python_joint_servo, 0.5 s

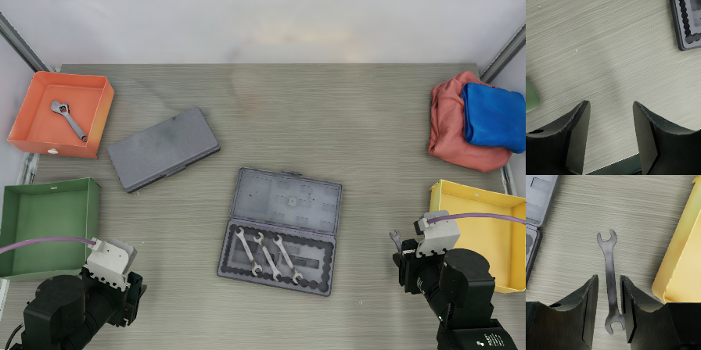R joints 3 53 27 -15 -4 -4, 267 -280 102, 75 11 -66, 15 -99 1, 21. L joints -17 39 32 -36 3 5, 211 238 133, 68 -27 -68, -37 -93 0, 45. Camera 135 -7 863, 37 1 -93, 1 -100 0
right.servo_j([0.054, 0.927, 0.476, -0.264, -0.072, -0.067])
right.gripper.move(0.021)
left.servo_j([-0.297, 0.677, 0.561, -0.630, 0.061, 0.081])
left.gripper.move(0.045)

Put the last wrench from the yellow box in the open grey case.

right.servo_j([0.688, 1.186, 0.453, 0.119, 0.276, 0.211])
right.gripper.move(0.006)
left.gripper.move(0.044)
